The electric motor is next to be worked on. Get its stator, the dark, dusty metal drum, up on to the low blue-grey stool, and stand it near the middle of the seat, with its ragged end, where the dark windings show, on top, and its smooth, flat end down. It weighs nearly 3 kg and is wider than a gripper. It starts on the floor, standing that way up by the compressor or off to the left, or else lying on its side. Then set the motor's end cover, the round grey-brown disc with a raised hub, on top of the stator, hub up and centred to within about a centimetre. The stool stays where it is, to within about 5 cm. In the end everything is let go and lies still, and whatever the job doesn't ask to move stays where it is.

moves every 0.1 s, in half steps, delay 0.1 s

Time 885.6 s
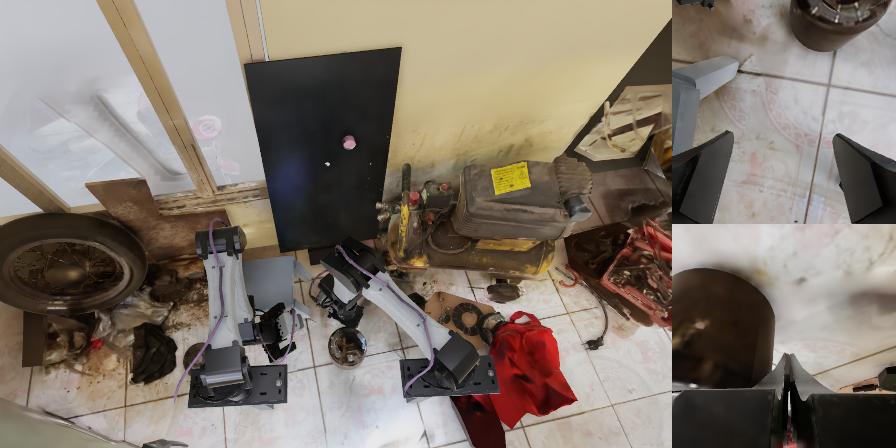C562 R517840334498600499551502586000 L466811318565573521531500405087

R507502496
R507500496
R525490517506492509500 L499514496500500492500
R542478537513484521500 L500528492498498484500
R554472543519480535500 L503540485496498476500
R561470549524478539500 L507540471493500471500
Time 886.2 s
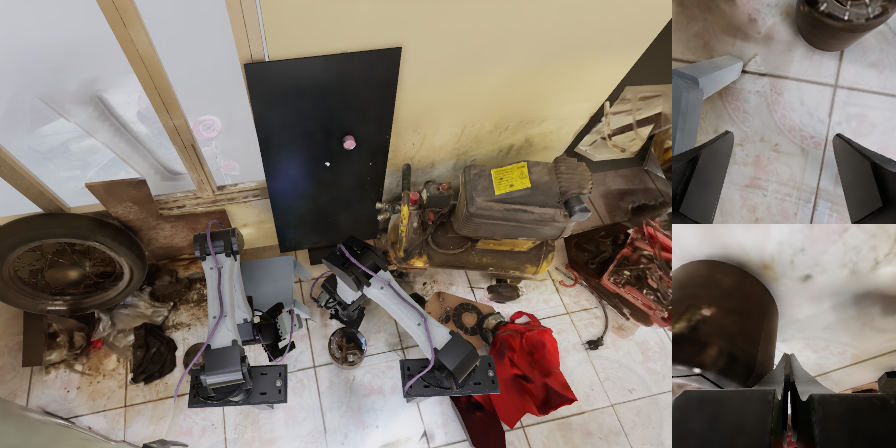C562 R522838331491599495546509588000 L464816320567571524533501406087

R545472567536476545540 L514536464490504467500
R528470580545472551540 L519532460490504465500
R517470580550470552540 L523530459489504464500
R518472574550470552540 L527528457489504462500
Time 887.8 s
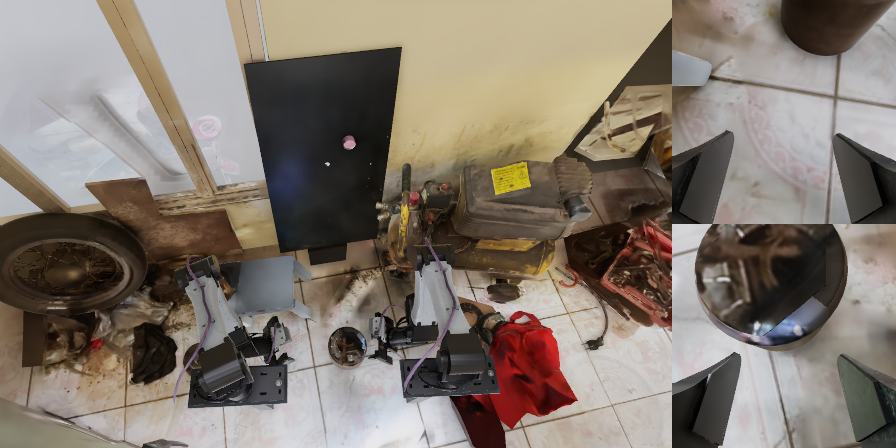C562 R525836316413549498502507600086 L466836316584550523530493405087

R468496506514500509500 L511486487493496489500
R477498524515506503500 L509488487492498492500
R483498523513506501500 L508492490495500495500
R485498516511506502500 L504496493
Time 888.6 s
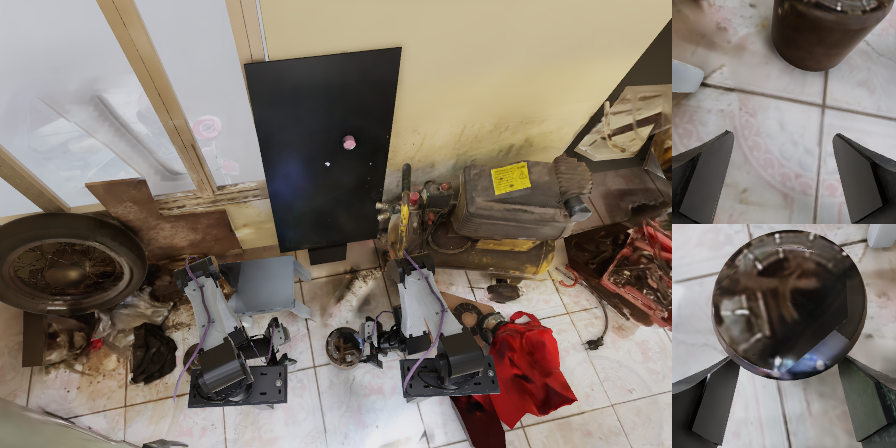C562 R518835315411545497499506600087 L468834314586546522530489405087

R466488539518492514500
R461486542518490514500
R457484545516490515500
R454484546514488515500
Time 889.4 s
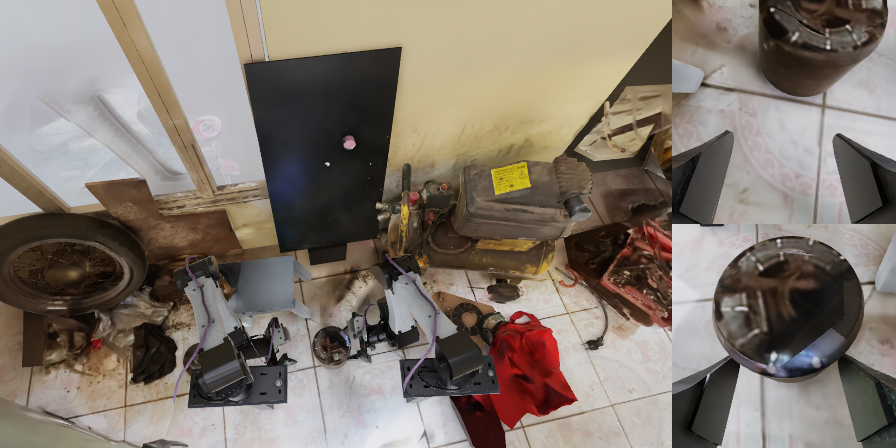C562 R506835318408536483485507599088 L468834314586546522530489405087

R442480543506488515500
R442480543506488515500
R457482541507494511500
R462480540507494511500
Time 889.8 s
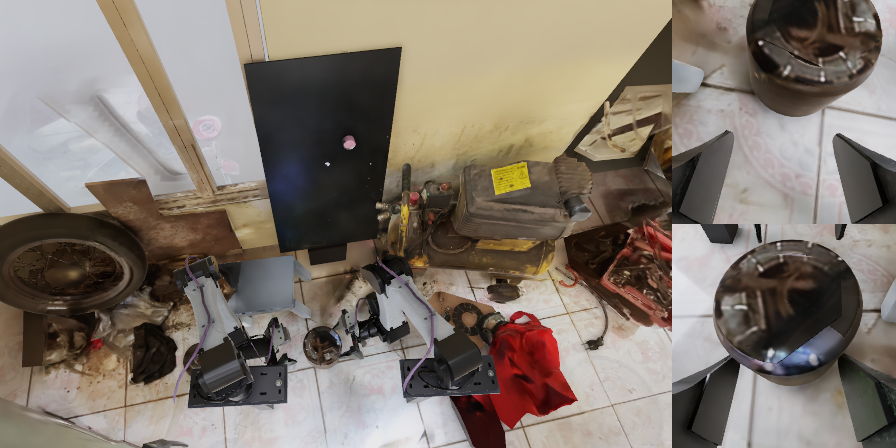C562 R499835319408531475477510597088 L468834314586546522530489405087

R464480540509496512500
R464482538509496512500
R463482536509494512500
R467484533509496510500
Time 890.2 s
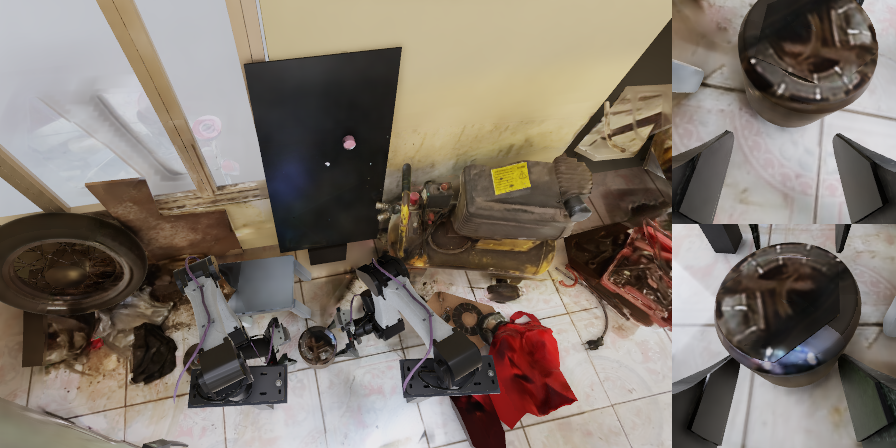C562 R495835319409528471473513595088 L468834314586546522530489405087

R473486531511496510500
R474488529510498508500
R476490526508498508500
R481492525508500506500
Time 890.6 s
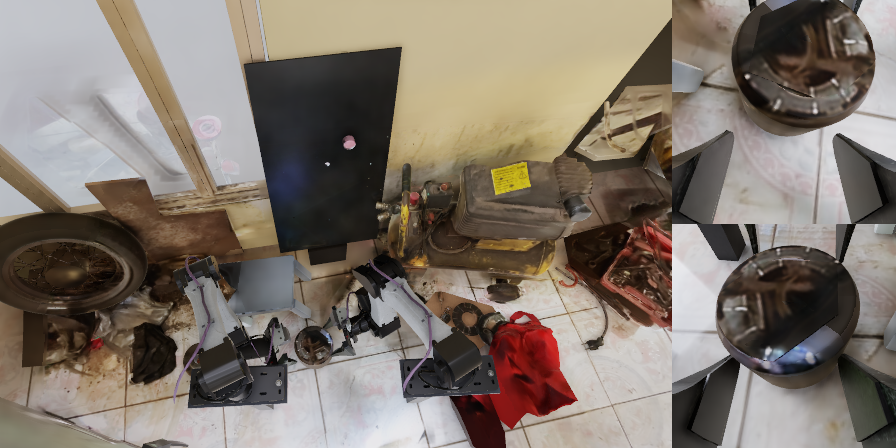C562 R493835320409526468471514594088 L468834314586546522530489405087

R485494524508502506500
R491496523510502506500
R491496523512502505500
R493496522512502505500
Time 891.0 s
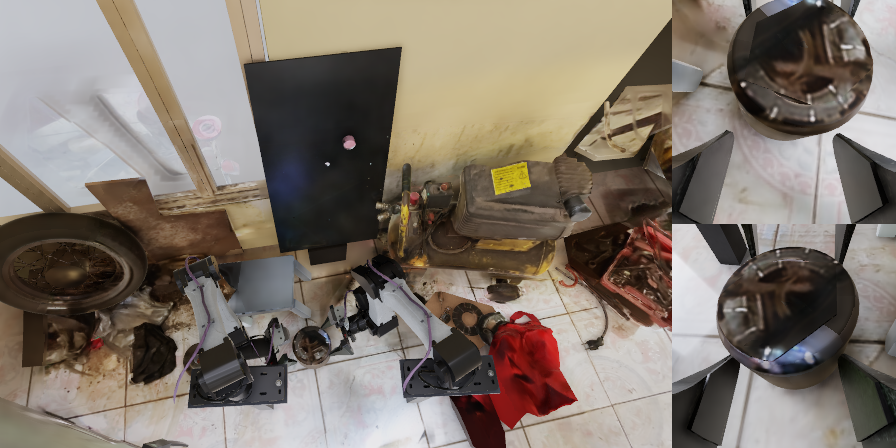C562 R492834320409525466470516594088 L468834314586546522530489405087

R493496522514502505500
R494496524514502505500
R494496524514504505500
R493496522512502505500
R493496522512502505500
R493496522512502505500
R495496520511504503500
R496496519511504503500
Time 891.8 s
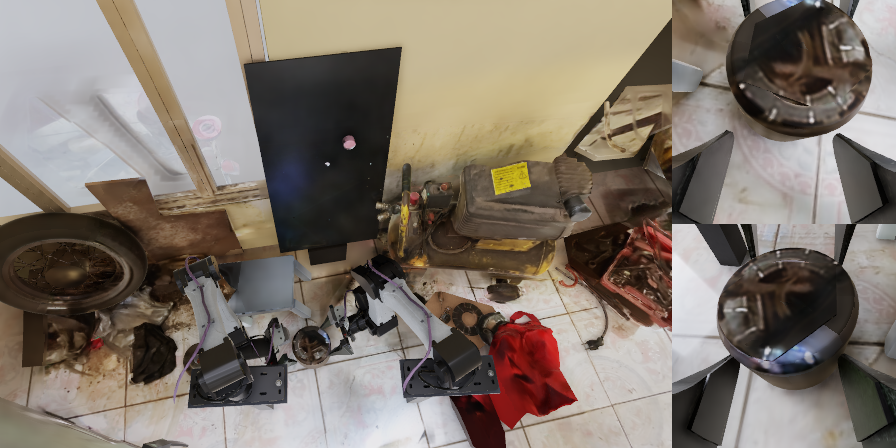C562 R492834320409525466469515594088 L468834314586546522530489405087

R496498519511504503500
R496498519509504502500
R496498515508504500500
R497500513506502499500
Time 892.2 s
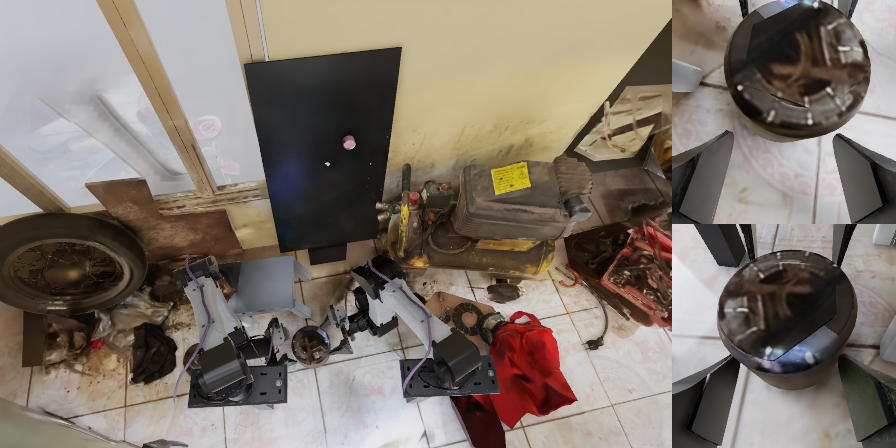C562 R491834321409524467469512594088 L468834314586546522530489405087

R498502511
R500502508
R499502506
R499502506
R499502506
R499502506
R499502506
R499502506
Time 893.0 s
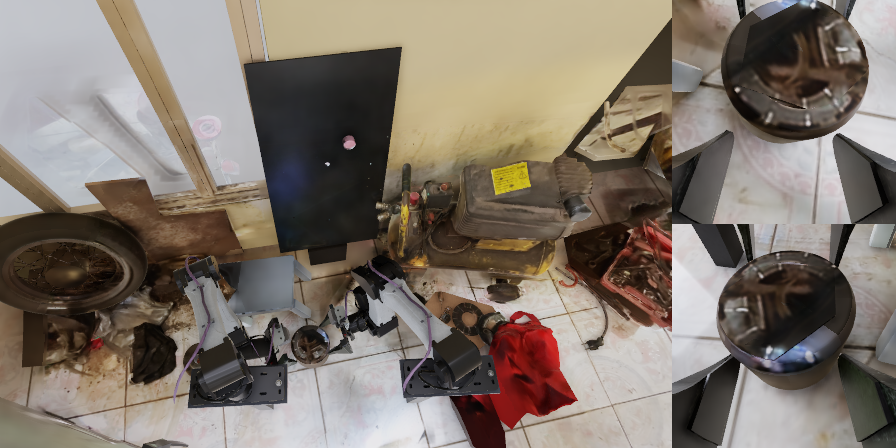C562 R491834321409524467469511594088 L468834314586546522530489405087

R499502506
R499500504
R499500504
R499500504
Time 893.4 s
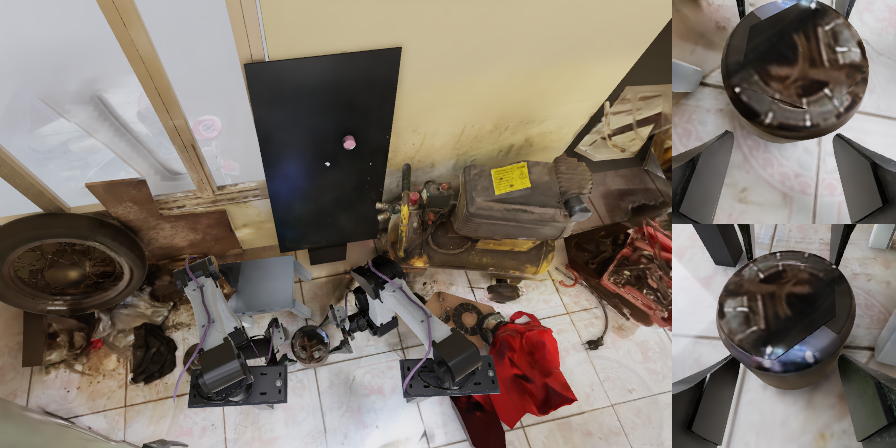C562 R491834321409524467469510594088 L468834314586546522530489405087

R499500504
R499500504
hold
hold
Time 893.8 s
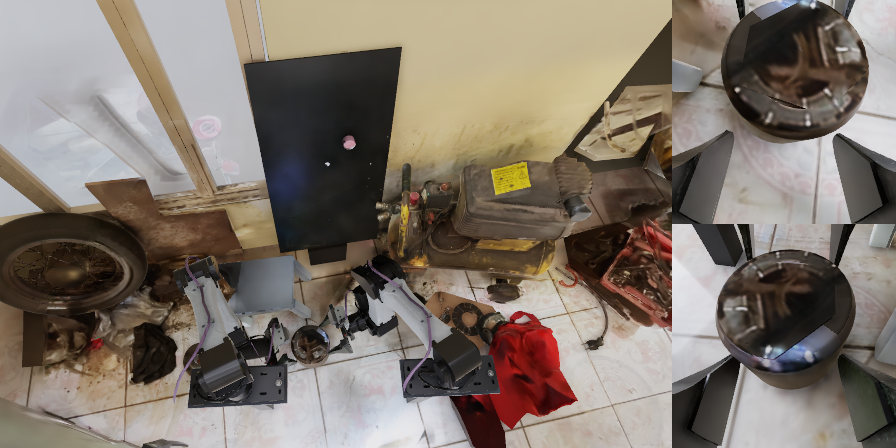C562 R491834321409524467469511594088 L468834314586546522530489405087

hold
hold
R500500500499502502500 L504500499502500491500
R500502498 L509500496504500485500
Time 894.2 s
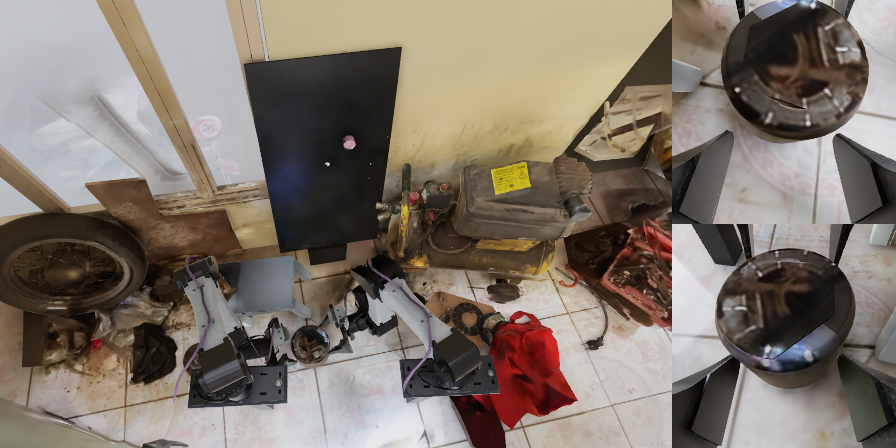C562 R491834321409525467469511594088 L468834314586546522530489405087

R499504496 L515500492506502476500
R501506494499502506500 L524498482505502470500
R499504494499500506500 L539492466497502472500
R499504494502500508500 L546486460492502475500
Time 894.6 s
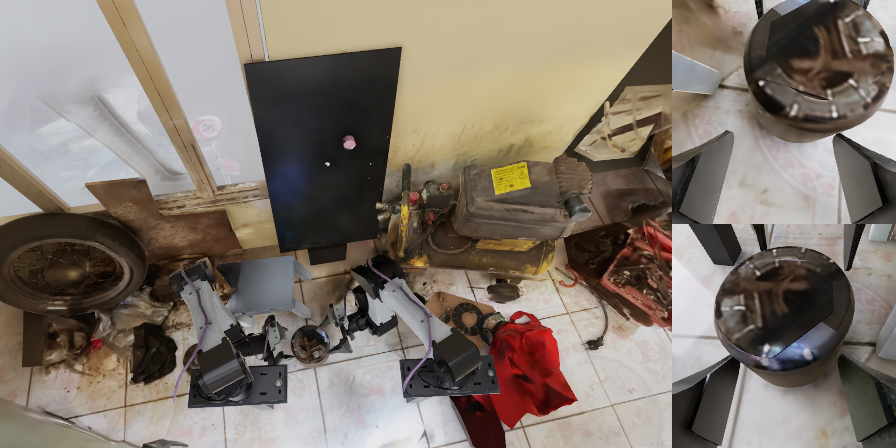C562 R491834322409526468471513595088 L467836317588540524529495404087

R495498489503496512500 L540482470492498477500
R494494483503492514500 L534482479492496477500
R492488477502488516500 L533480482492494477500
R491484473502486518500 L535476481492494475500
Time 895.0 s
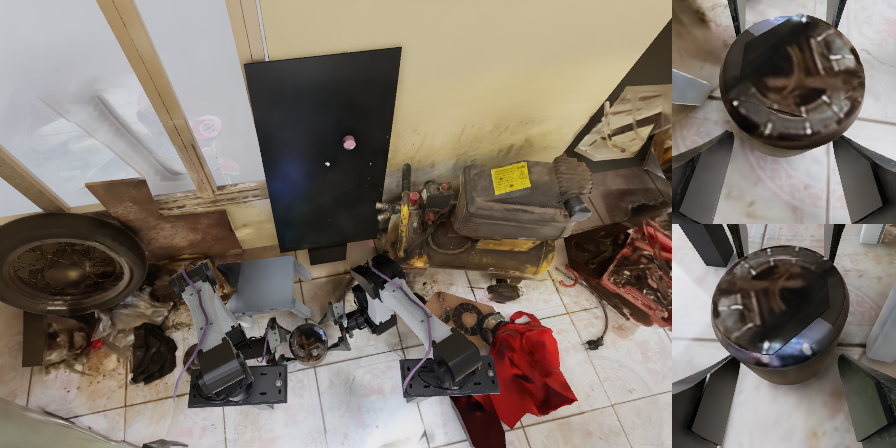C562 R490834324408526470472511595088 L468834316590537524528493404087

R491484473502486518500 L533478482492494477500
R493484473502486518500 L533478482492494477500
R493484471500486518500 L531480482492494477500
R493486471500486516500 L531482482492494477500
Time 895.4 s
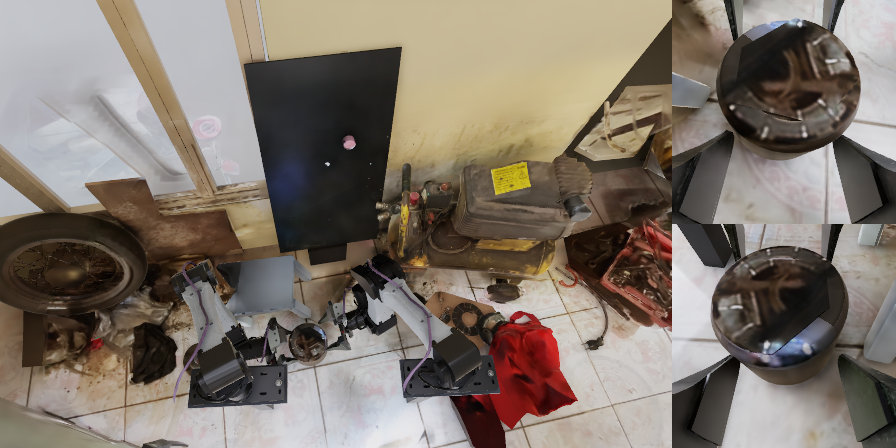C562 R490834324408525470472510595088 L469834315590536524528493404087

R493486471500486516500 L531482482490494478500
R494486468498486517500 L529484485491494480500
R496486468497486515500 L525486486494494483500
R496488468497486515500 L525486486494494483500
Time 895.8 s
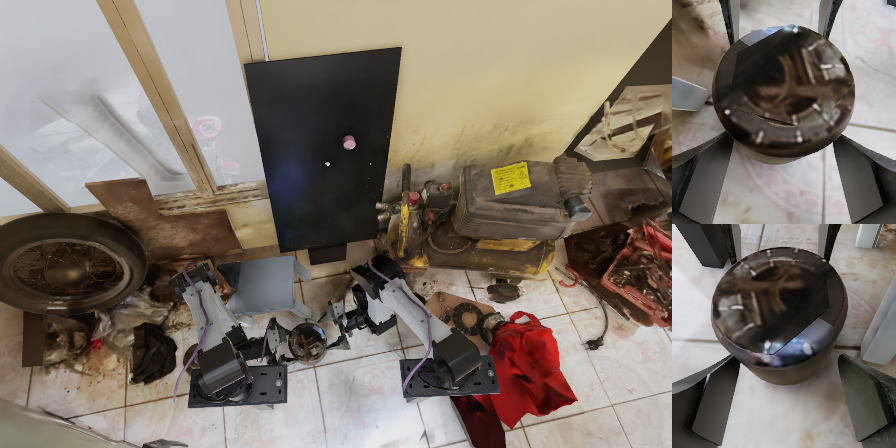C562 R490834325408525470472509595087 L469833315591534524528491404087

R496488468497486515500 L523486486494494483500
R496488468497486515500 L523486486494494483500
R496488468497486515500 L525486486494494483500
R496488468497486515500 L525486486494494483500
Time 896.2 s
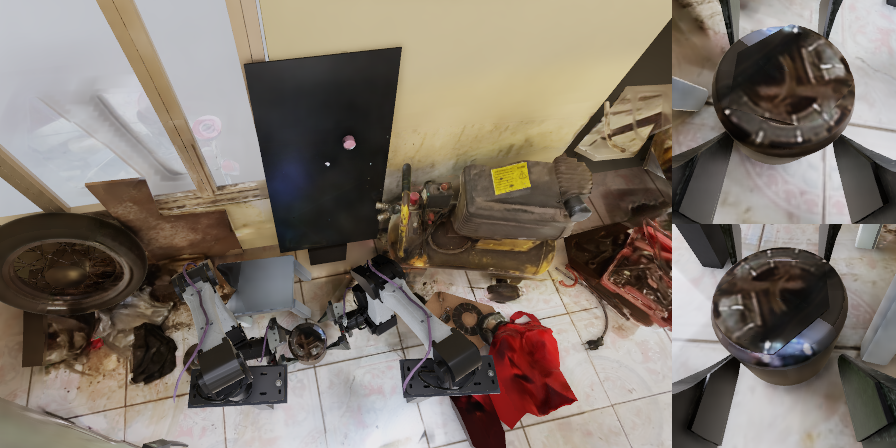C562 R490834325408525470471509595087 L469833315591534524528491404087

R496488468497486515500 L523486486494494485500
R496488468497486515500 L525486486494494483500
R496488468497486515500 L525486486494494483500
R496488468497486513500 L525486486494494483500
R499492478498490511500 L516490488495496489500
R500494484498492507500 L508494492496496493500
R502496489499496504500 L504496493497498495500
R502498493499498502500 L499498494500498498500
R503500497498500500500 L495500497500500500500
R502502493499498502500 L495502495498498499500
R502504491 L493506496496496499500
R502506489497496503500 L492506494496496499500
R501508485495496505500 L492508494494496499500
R501508485495496505500 L494510493494496499500
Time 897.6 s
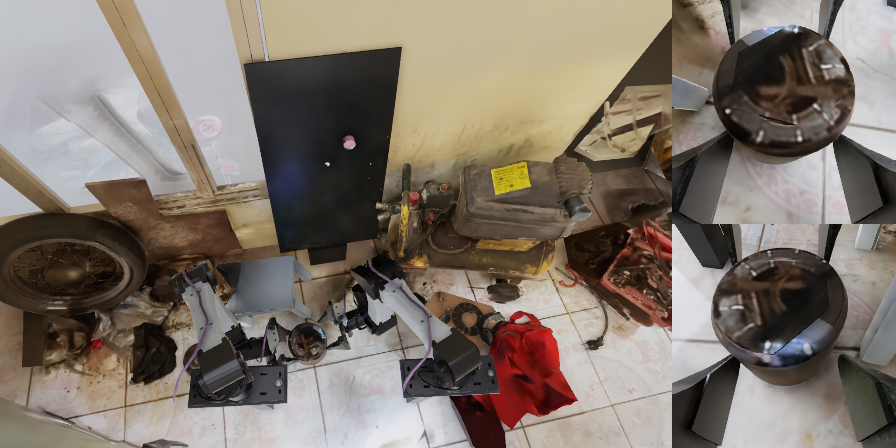C562 R489834325408524470471508595087 L469833315591533525529491405087

R504508483497496503500 L496510493
R507508480497496503500 L498508490
R507508478497496503500 L500508490
R507508478497496503500 L500508490
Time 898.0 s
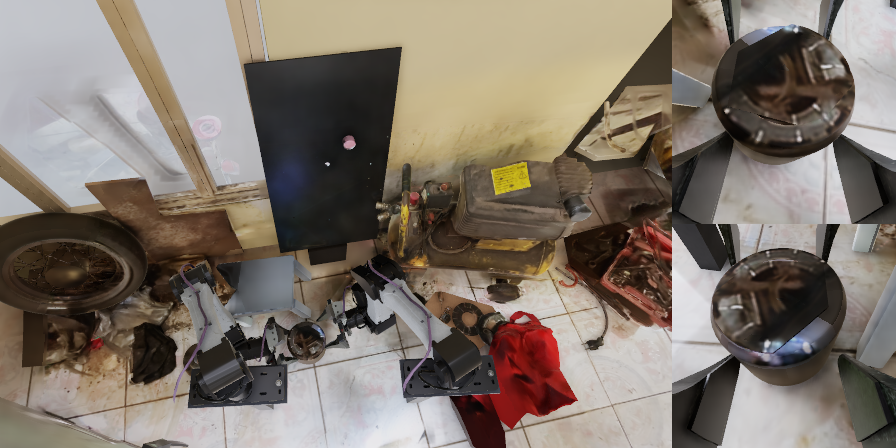C562 R489834326408524470471508595087 L469833316591533526530490405087

R507508478497496503500 L500508490
R507508478497496503500 L500506490
R507508478 L500504490
R509508479 L500504490
R509508479 L500504492
